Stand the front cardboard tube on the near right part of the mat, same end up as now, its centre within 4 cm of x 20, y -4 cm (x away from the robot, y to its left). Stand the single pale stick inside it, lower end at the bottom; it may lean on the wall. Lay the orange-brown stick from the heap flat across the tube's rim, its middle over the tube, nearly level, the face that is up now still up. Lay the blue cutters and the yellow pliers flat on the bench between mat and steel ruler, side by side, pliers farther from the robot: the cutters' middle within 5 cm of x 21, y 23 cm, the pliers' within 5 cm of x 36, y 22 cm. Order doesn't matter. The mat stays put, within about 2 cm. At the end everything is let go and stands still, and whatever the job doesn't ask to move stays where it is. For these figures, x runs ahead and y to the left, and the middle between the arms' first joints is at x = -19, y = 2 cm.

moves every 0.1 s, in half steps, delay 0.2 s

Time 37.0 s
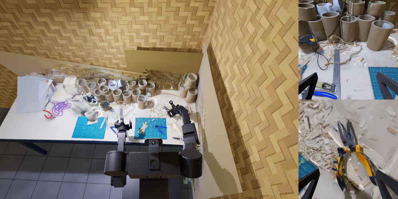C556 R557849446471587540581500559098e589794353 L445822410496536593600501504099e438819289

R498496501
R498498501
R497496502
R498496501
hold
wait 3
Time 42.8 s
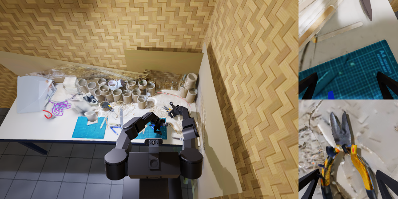C556 R558859449467587538575500566099e587784363 L534859401551584480464499407099e461779372

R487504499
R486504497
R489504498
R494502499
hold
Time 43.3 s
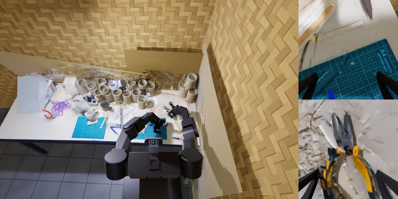C556 R557859449467587537575500566099e586784363 L534859401550584480463500407099e461779372

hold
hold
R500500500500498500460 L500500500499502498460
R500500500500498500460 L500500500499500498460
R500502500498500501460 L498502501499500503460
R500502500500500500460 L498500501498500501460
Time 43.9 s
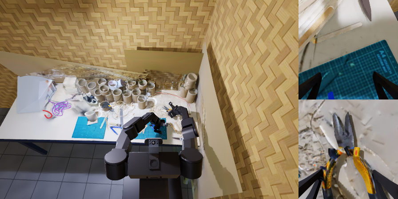C556 R556859449467587537574499567082e586784364 L535859400551584479462500407065e462779372

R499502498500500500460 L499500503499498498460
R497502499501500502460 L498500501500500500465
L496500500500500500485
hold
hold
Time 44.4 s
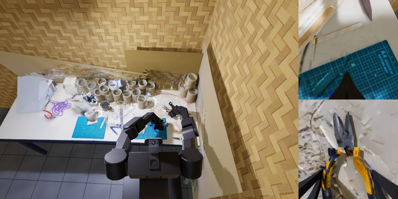C556 R556859450467587537574500567082e586784364 L535859401551584479463500407000e462779373

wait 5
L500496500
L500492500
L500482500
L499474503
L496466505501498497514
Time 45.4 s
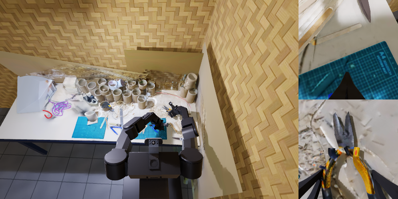C556 R556859450467587537574500567082e586784364 L535858400550584479462499407000e461779373

L493460504501500497508
L485458507501500497519
L480458510501500497511
L473464513501500497532
L463468516503500498525
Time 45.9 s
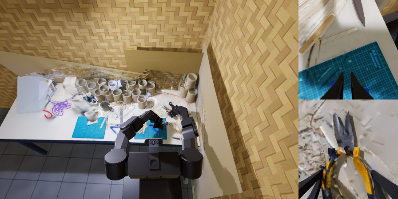C556 R556859450467587537574500567082e586784364 L532850400550584478462498407018e455779372

L459476521503498498540
L461482520503498498529
L472490515502498499518
L480492513502500499522e484482508
L481494512502500499519e488480510
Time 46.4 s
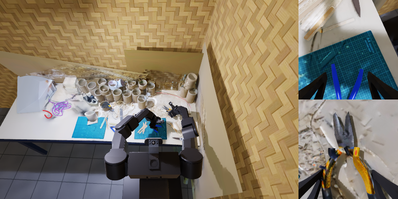C556 R556859450467587537574500567082e586784364 L523847403550584478463498407070e447778373

L475498513504502502511
L480502510
L485504507501500502510
L487506509501500502510
L483506511504500502506
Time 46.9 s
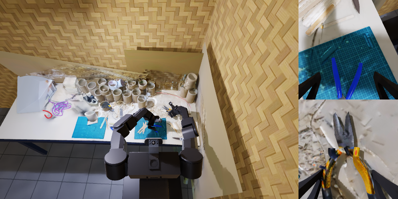C556 R556859450467587537574500567082e586784364 L521846404552583478462499407092e445776374

L483510511
L485512510
L488510508
L491506508
L491504508
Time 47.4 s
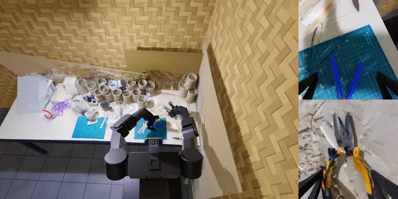C556 R556859450467587537574500567082e586784364 L520848404552583478461500408098e444775374

L491504508
L493504507
L491504508
L494502506
L496500505
hold
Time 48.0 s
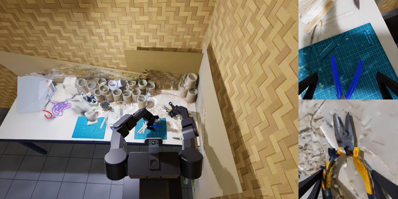C556 R556859450467587537574500567082e586784364 L519848405551583479462500408098e444775374

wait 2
L500504500
L503506498
L509516492
L516524485
L514534481497500502500
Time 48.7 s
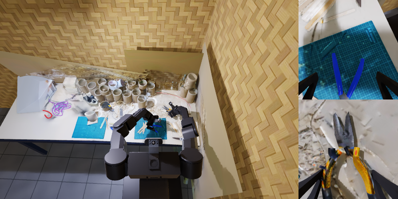C556 R556859450467587537574500567082e586784364 L518849406551584480463501407098e445775374

L521530482
L521532477
L515524479
L509524480
L511522484
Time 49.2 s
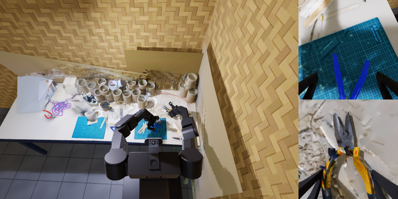C556 R556859450467587537574500567082e586784364 L519854406550585481464501407098e448776374

L513524483
L513524483
L513518483
L512518481
L513518483
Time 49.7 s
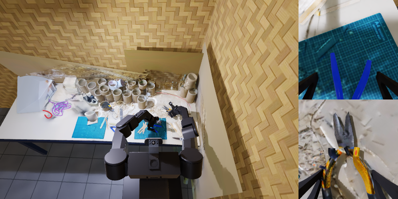C556 R556859450467587537574500567082e586784364 L519857406550585481464501407098e450776374

L512516481
L512512481
L513508483
L513508483
L513508483
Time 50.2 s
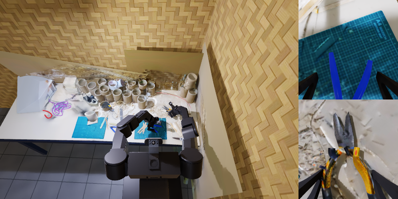C556 R556859450467587537574500567082e586784364 L519858406550585481464501407098e451776374

L513508483
L509508485
L505504492
hold
hold
hold
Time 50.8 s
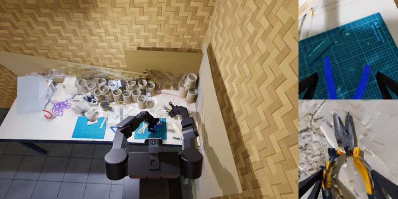C556 R556859450467587537574500567082e586784364 L521859404550584480463500407098e452777373

L502500499502498499460
L500500500502498499460
L501500497499500498460
L502500496499500498460
L497500499500500500460
L497500499500500500460
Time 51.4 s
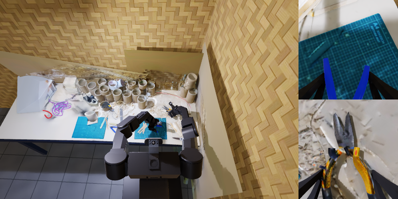C556 R556859450467587537574500567082e586784364 L521859404551584480463500407069e452777373

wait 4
L500496500
L500492500499500498490
R500494500 L501478502498500494490
R500490500 L499468506497498492490
R500482500504500502490 L490458511500494493490
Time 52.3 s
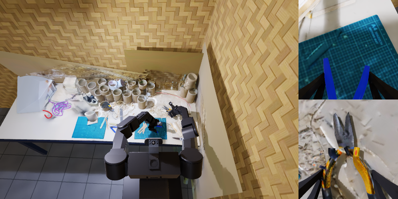C556 R556859449467587537574500567082e586785364 L522858402552583478462499407069e450778373

R501470502507500507490 L489454512500490493490
R502458499509504506490 L484456508499486491490
R511448498510510505490 L480462506499482491490
R504444488513516506490 L472472504500474493490
R493448474512518504490 L463480505501468494490
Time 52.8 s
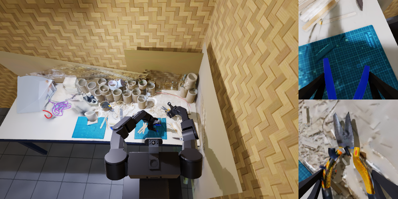C556 R552855447465586538575502566082e586791357 L519850403557580482472499404069e440781369

R473456461512520504490 L461486501502468496490
R461460454512524504490 L464488499502470496490
R455464467512516507490 L479484501502480496490
R441468464510514505490 L481484503502480496490
R454470461507524500490 L478484510503474498490
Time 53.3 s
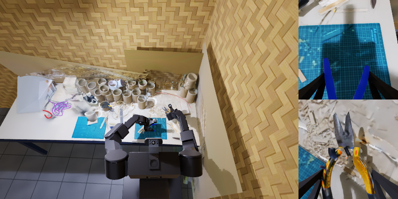C556 R548852435472584546586501550082e585805339 L510850402561579497497499400069e426789358

R453468456508522505490 L469488503503476498490
R444480446506520506490 L467492500501476497490
R450482447507524503490 L469488503501474497490
R453478452507522503490 L473486506503476498490
R447482451505522504490 L471488502503474498490
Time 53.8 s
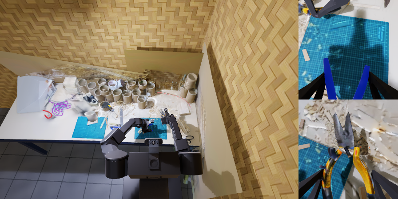C556 R539850424485584553596498530082e573815325 L504849403560579512521499402069e419794348

R450486447502524503490 L466488503502470499490
R452488457502516503490 L472488501501478497490
R452500462500512504490e475506476 L471486502502476496490
R467510464498516501490e484504482 L463486509503466498490
R472518471496508498490 L455488500502464499490
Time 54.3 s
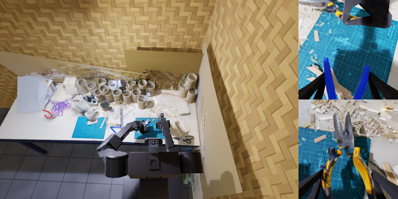C556 R529851412495584554600500509082e561820314 L497849403556579526543499410069e414798337

R476524477494506499490 L454492498500464500490
R481528486494502502490 L457488504503464501490
R490532492493500500490e516498514 L457486506504464500490
R500526496e526496519 L456486502504464500490
R504520500497494495490 L452488502503462501490
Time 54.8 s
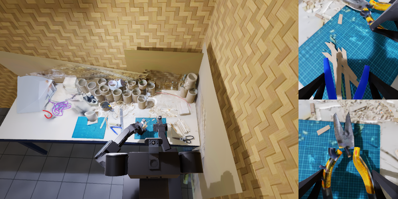C556 R525856407498586551600502501082e558820312 L486849402544579542571498429069e411803325

R521504510 L456488502503464501490
R519498512 L461488506504464500490
R517498508502500496519 L463488505503464498490
R516500506501500497519e531494518 L469488503502464496490
R516500506501500497518e535494521 L467486504503462498490
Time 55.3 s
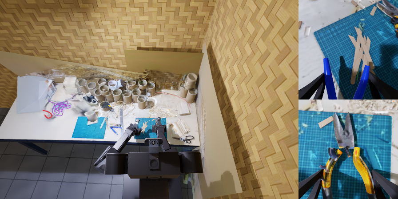C556 R523858406497587549600501504082e560820314 L472850402526580555591500458069e412807315

R516498506503498493500 L465488505503462498490
R506502498 L467488504503464498490
R497504495 L466490503503464498490
R496502498 L467494504502464496490
R496502498e517496513 L470498505501466497490
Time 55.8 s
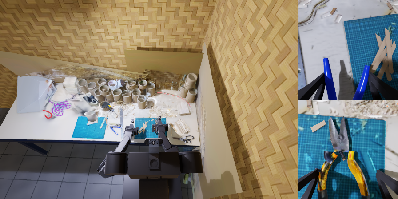C556 R525858408498586550600499504100e563819316 L462849401506579561600501490069e417811308

R498504497e520496513 L475508506499472498490
R507500503 L477520505494478499490
R509498506 L482534502493484500490
R505498504 L485536502493488500490
L489530502493492500490
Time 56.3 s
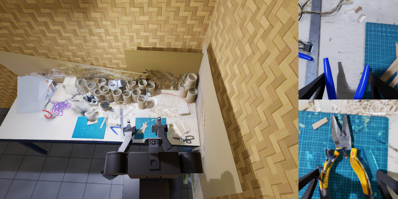C556 R524858407498587550600500505100e565819317 L456851401494581559599499512069e423814305

L495524503496496500490
L497520507496498500490
Re515496512 L500520507
Re515496512 L501518509497498499490
L502516506496498498490
